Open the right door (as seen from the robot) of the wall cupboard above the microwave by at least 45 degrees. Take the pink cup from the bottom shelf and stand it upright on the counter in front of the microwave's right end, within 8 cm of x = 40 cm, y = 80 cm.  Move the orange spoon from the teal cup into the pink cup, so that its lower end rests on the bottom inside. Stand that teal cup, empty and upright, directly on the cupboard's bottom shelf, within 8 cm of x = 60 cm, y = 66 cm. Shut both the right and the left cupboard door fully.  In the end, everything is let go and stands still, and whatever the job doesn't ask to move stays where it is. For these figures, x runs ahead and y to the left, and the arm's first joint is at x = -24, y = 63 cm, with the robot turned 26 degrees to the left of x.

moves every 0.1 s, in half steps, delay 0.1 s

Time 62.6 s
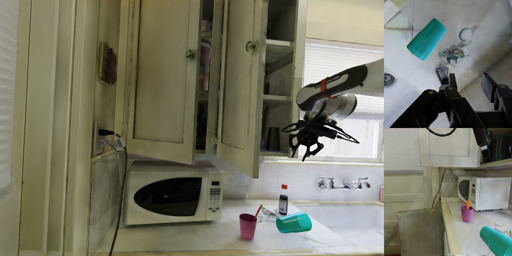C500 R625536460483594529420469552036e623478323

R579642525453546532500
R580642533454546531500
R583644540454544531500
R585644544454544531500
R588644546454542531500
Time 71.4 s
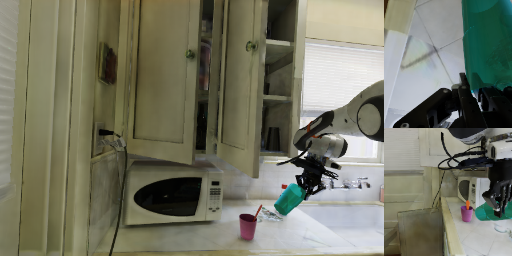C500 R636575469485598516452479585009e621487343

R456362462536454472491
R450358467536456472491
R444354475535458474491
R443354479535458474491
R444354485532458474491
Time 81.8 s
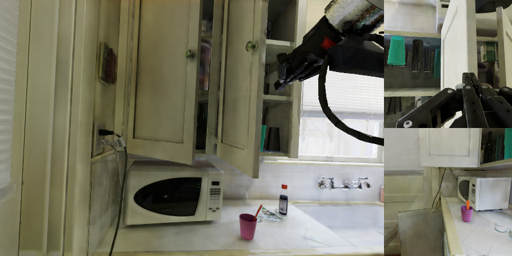C500 R553472370476545586404502472000e641504242

R393490542496508505500
R421484578496514505500
R453480605498520506500
R473476618500522507500
R485474599502518507500
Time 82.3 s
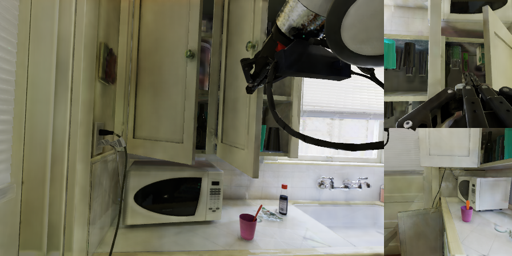C500 R538474375481547586403502478000e630497246

R489472577504514505500
R489472544504508505500
R489472524504504505500
R493474512506502505500
R496476509506502505500
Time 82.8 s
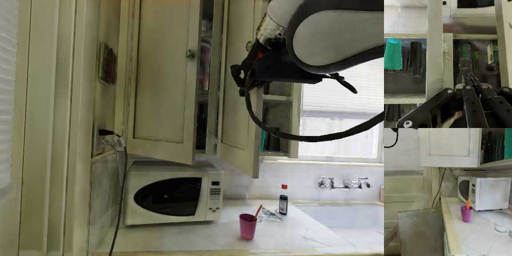C500 R537474386487548587401501484000e621492251

R497480510505502504500
R497480510505502504500
R497484510
R496488509
R497494508
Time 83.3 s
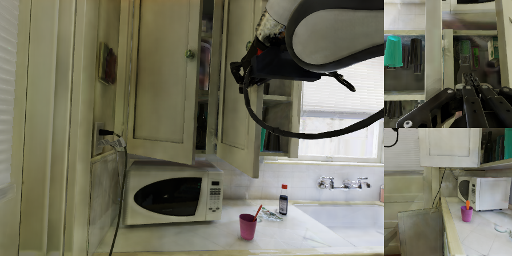C500 R536472386487546588401500485000e621492252

R499496504
hold
hold
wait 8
R516502502
R529502505500502500500
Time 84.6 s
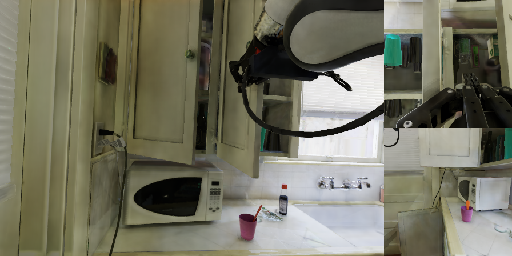C500 R536471387487546588401500485000e621491252

R566502510500506500500
R599506515501510498500
R635510524500510497500
R656512533500510497500
R661514542500508497500
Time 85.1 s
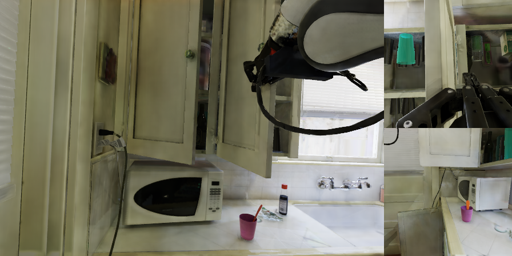C500 R550469391491545589400498491000e623493250

R657516548500506497500
R645518557
R636518565500500497500
R631518579
R624518589
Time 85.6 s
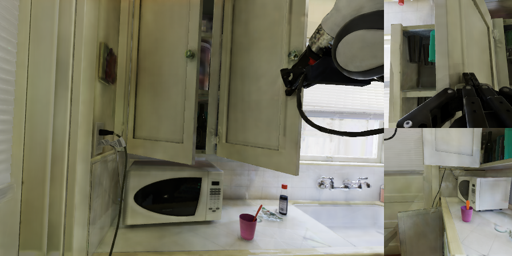C500 R580469402497545589400498498000e628494249

R611516605500498497500
R603514616
R591512629
R586508638497494498500
R576502648497494498500
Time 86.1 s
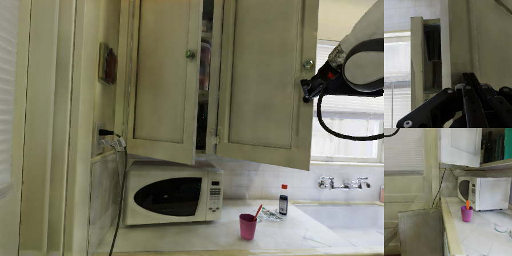C500 R604471421499545590400498499000e631488258

R566500658497492498500
R550498666497490498500
R541496671498488499500
R529494677498488499500
R521492681500488500500
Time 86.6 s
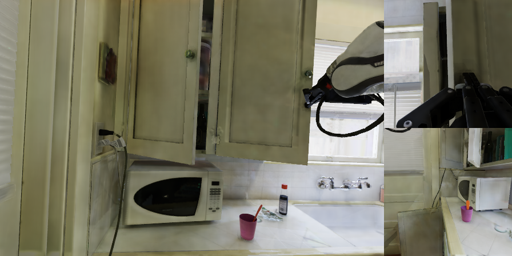C500 R621472449496546589400499497000e632479282

R509492680501488498500
R499490677501488498500
R490490658501488496500
R484486641501490496500
R481486608501492496500
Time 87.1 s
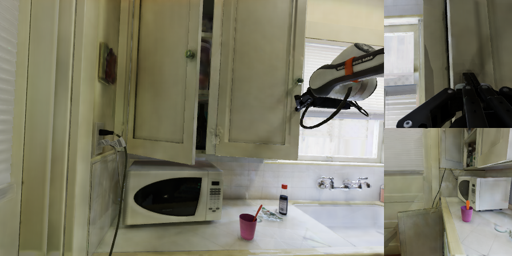C500 R625473475491546588400498491000e630476305

R478486581501494496500
R479488557
R480492543
R482494527
R485496516
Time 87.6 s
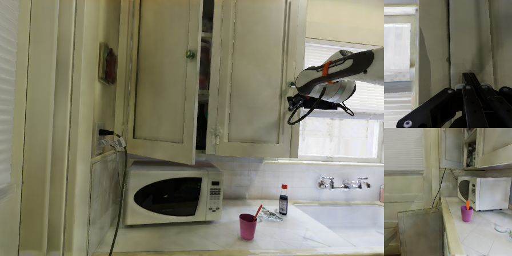C500 R624471488491545589400500490000e624477319

R486498509
R485500506
R485502504
R485504504496496502500
R485504504
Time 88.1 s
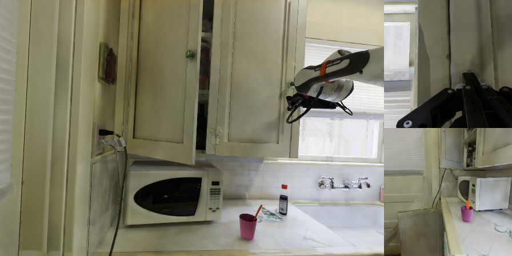C500 R623471489491545589401500490000e623477320

R490502503
R496502502
hold
hold
hold
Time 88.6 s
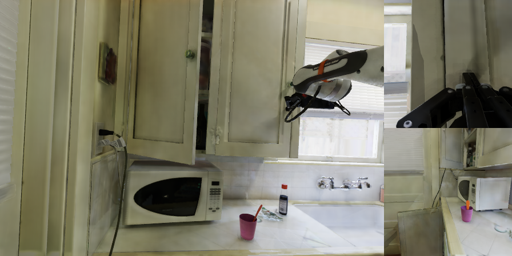C500 R622471489490546588401500489000e622477321

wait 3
R496500485
R493500472
R484500438
R474502402
R452504371500496503500
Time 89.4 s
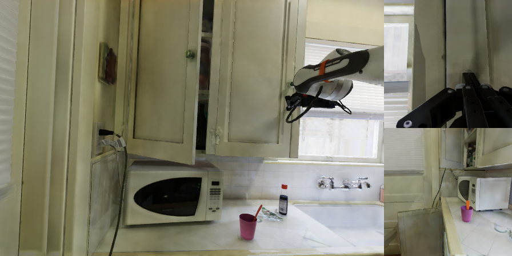C500 R622471487491547588401501490000e623477319

R436504349502492504500
R406504343504486505500
R380508341505484504500
R356510348503480502500
R346514356504480501500
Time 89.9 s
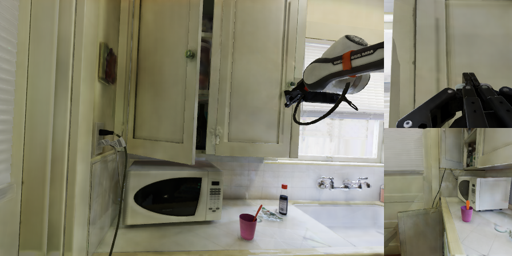C500 R607469466485547587401499483000e631476300

R345516363503480500500
R350516366504480498500
R353516369504480498500
R355514370502482497500
R354514372501482498500
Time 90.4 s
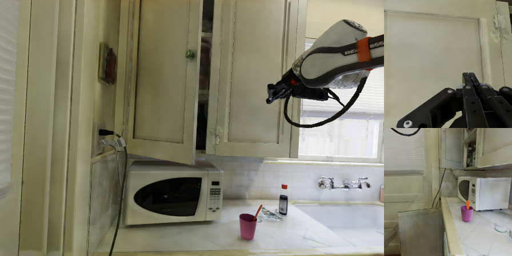C500 R577469444471546584405498468000e634478287

R351512372501482498500
R351512372501480498500
R351512375501480498500
R351514375501480498500
R352514378501480498500
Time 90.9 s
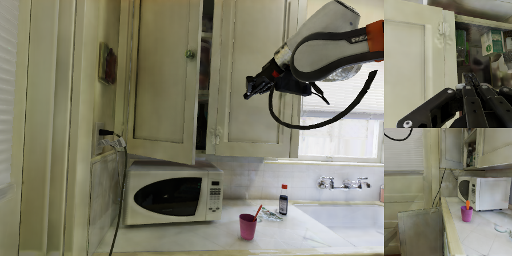C500 R547469423459546579411499454000e635479280

R352514378503480500500
R351512379503482500500
R349512395501484498500
R346510411501488498500
R349506454501494498500
